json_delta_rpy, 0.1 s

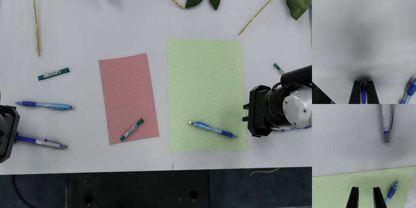R 240 -193 43, 1 10 -99, -99 11 0, 22. L 183 374 20, -5 -20 -98, 98 -21 0, 9. Camera 142 201 860, 14 -19 -97, -1 -98 19

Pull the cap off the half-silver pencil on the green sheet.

{"left": {"position": {"x": 2.7, "y": -12.0, "z": 11.6}, "rotation": {"roll": 0.2, "pitch": 0.1, "yaw": 0.3}, "grip": 0.07}}
